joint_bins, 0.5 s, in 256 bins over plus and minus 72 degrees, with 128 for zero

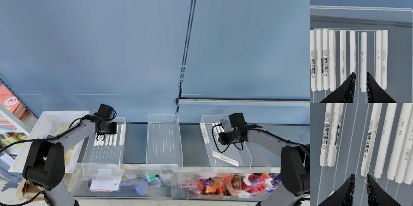R joints 8 102 62 -30 -8 -3, 376 -329 47, 31 17 -94, 21 -97 -10, 20. L joints -16 105 74 -36 -4 -18, 410 298 83, 39 -3 -92, 4 -100 6, 19. Camera -67 38 890, 65 1 -76, 1 -100 -1

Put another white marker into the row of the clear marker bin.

128 128 129 128 129 67 52 126 109 122 115 125 126 122
